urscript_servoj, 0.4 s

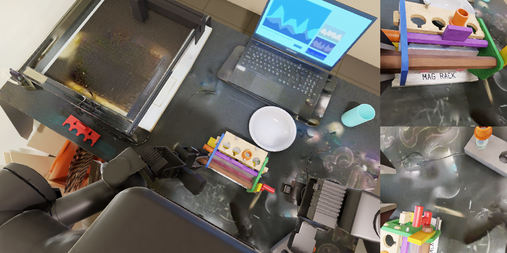R joints -25 -60 41 -120 44 -53 85, 319 -245 193, 18 -5 -98, -15 99 -7, 41. L joints 25 22 -30 -124 -61 19 -47, 284 40 93, 45 -47 -76, -86 0 -51, 31. Camera 166 16 899, 24 13 -96, 49 -87 0
servoj([-0.4391, -1.0440, 0.7096, -2.0902, 0.7692, -0.9269, 1.4817]) # right
rq_move(157) # right
servoj([0.4382, 0.3800, -0.5231, -2.1697, -1.0693, 0.3361, -0.8271]) # left
rq_move(182) # left

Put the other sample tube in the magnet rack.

servoj([-0.3994, -1.2327, 0.5897, -2.0440, 0.6209, -1.0938, 1.3962]) # right
rq_move(155) # right
rq_move(255) # left
